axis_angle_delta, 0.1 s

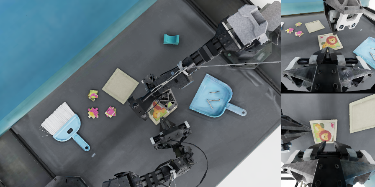R 71 -64 49, 0 1 -100, 100 -4 0, 30. L -6 -16 30, 84 -27 -48, -29 -96 4, 0. Camera -37 123 1396, 12 -10 -99, -67 -74 0

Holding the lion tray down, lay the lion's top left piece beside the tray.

right position: -0.1 -0.1 -0.3; rotation: -0.92 0.15 0.36 0.8; gripper: 3.0
left position: -0.3 -0.2 0.3; rotation: -0.07 -0.51 -0.86 1.1
